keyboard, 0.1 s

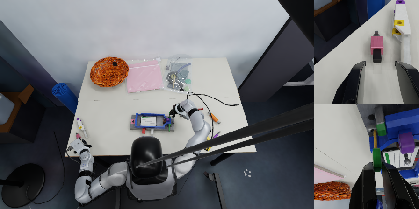R 72 937 464, -50 85 15, -30 -1 -95, 7. L -489 988 294, -57 42 71, 78 0 63, 30. Camera 1046, -1 87 49, 100 2 0

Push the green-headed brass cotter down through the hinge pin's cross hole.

R> f1 x7
